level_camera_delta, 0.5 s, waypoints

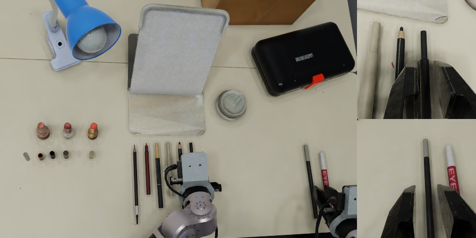R 521 823 120, -7 61 79, 100 2 7, 23. L 236 860 175, 10 65 75, 97 -24 8, 18. Camera 874, 22 93 29, 97 -23 0

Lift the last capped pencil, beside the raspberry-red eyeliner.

R503502502500501499501 L500496501502501500499
